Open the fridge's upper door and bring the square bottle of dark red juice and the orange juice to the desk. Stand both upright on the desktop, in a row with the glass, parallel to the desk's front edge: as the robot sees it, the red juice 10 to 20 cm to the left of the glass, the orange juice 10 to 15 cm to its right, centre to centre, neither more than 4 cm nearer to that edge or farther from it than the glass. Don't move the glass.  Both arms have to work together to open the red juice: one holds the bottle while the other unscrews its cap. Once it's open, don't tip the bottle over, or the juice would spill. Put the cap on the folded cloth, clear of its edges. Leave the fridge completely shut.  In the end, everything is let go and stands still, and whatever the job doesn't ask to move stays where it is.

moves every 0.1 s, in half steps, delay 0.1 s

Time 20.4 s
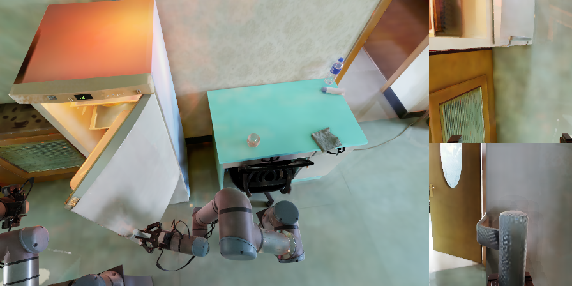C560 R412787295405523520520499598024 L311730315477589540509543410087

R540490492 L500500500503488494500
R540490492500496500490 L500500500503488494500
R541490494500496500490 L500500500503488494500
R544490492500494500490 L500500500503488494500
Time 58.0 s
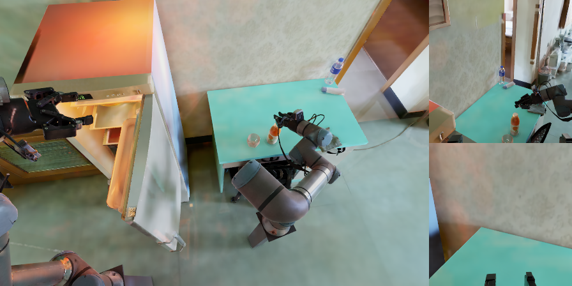C560 R582755444456547577587500550013 L422615342569547555562500422087

R460442498502514500487
R476466498502508500492
R488482498
R494492499
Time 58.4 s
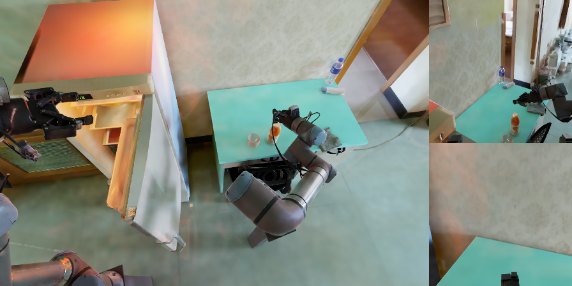C560 R578749444460547579589500545001 L422615342569547555562500422087

R496496499
hold
hold
hold
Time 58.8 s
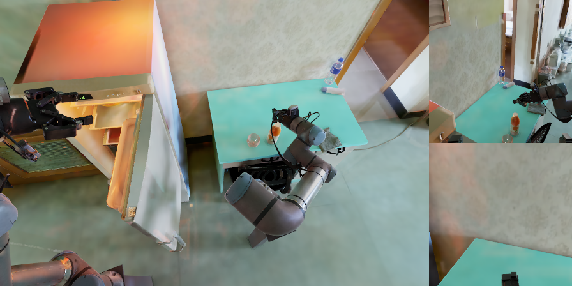C560 R577748444461546580590499544000 L422615342569547555562500422087

L498508500500502502500
L494524501499504504500
L487552504498506510500
L477588507496510514500
L465624507495514517500
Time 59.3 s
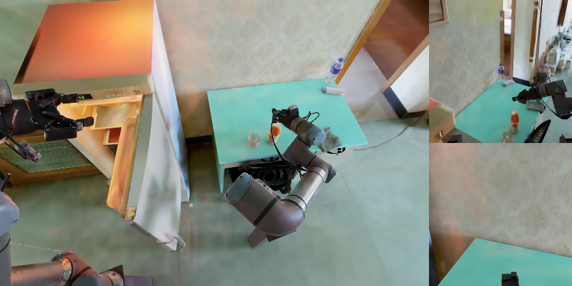C560 R577748444461546580589499545000 L421619343569549554561501421087

L453658503495520519500
L442690497493522521500
L431718487493526519500
L423740476491528517500
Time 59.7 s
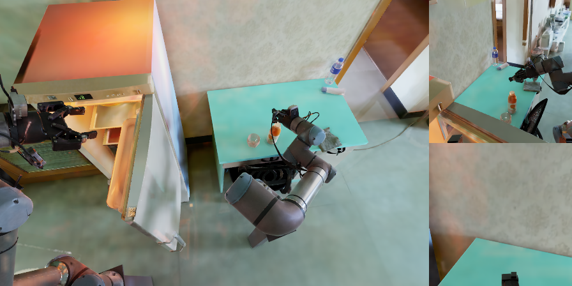C560 R577748444461546579589499545000 L415638343568556547554504416087

L417754463492528513500
L436698468493522507500
L434702456493522503500
L435706446494522499500
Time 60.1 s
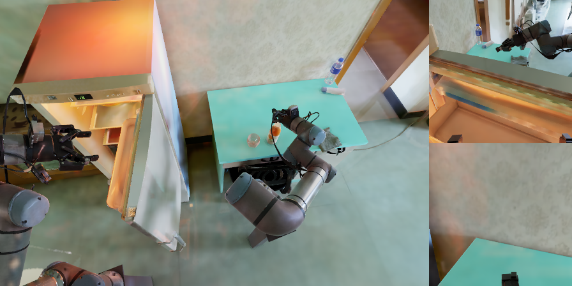C560 R577748444461546579589499545000 L407663340569561538545504411087

L431720433497522495500
L433728423497520491500
L438720418500518488500
L446702419500514486500
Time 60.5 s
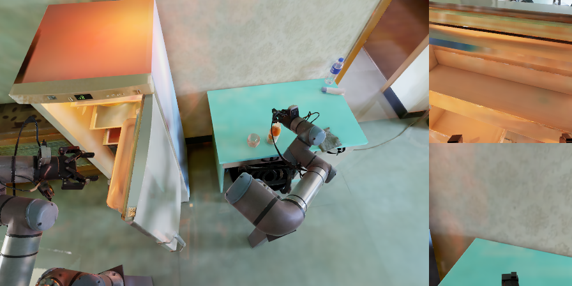C560 R577748444461546579589499545000 L398692332574561530536502407087

L455676424502512486500
L465642436502508486500
L475604452502506490500
L485566467501504492500
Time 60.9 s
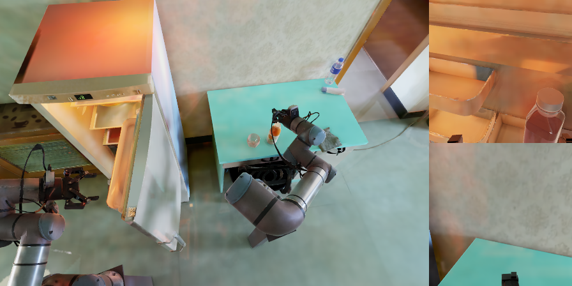C560 R577748444461546579590499545000 L393711324578557527532500405087

L493538481
L495518491
L499508496
hold
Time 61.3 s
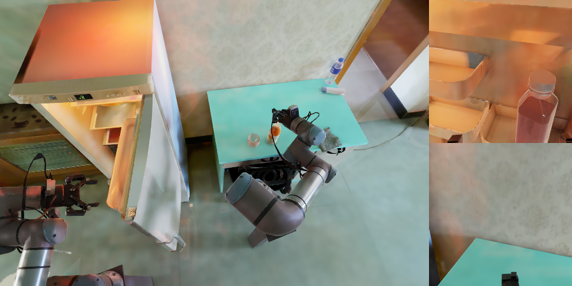C560 R577748444461546579590499545000 L391717321580554526531500405087

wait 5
L502504500
L510514498502498502500
L523528493501496504500
L538544488503494505500
